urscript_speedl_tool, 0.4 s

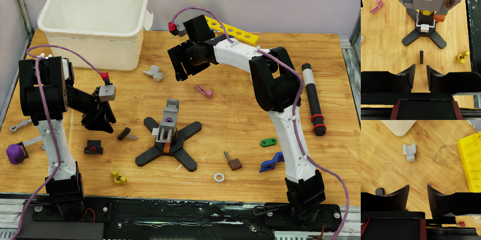R 14 1108 1131, -43 73 54, 79 0 62, 50. L -202 1126 934, 83 56 -2, -2 -1 -100, 32. Camera 1199, 0 77 64, 100 0 0

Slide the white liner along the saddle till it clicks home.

speedl(in_tool([0.062, -0.028, 0.083, 0.08, 0.03, -0.10]), a=5) # right
rq_move(113) # right
speedl(in_tool([0.000, -0.001, 0.000, 0.00, 0.00, 0.00]), a=5) # left
rq_move(161) # left
